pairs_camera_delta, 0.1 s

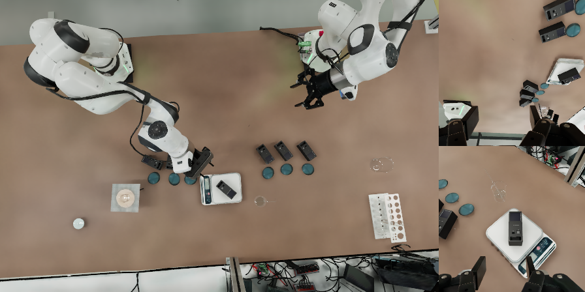R -54 101 1287, 43 44 79, -63 77 -8, 57. L 284 -187 1144, -60 22 77, 22 97 -10, 68. Camera 1525, 0 -11 -99

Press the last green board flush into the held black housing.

R: position x=-1 y=+0 z=+1 rotation rx=+0.2 ry=+0.0 rz=+0.5 grip=-1 | L: position x=+0 y=+0 z=+0 grip=-1
